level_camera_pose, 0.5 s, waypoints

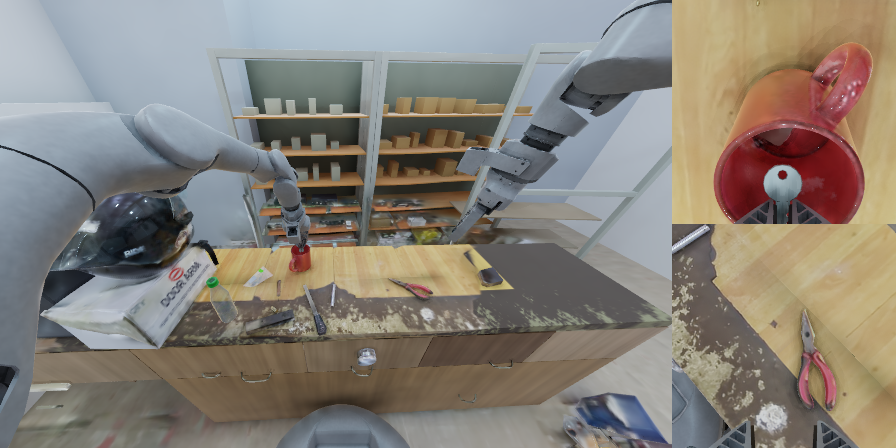R 325 302 426, -20 97 17, 64 0 77, 32. L -150 525 654, -1 95 32, -100 2 -9, 6. Base. Camera 636, 0 54 84, 100 0 0
R581575356480597517564500577032 L462631413499595532400502491006 B500500500

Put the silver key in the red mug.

R581575356480597517564500577033 L462638413499595532400502491002
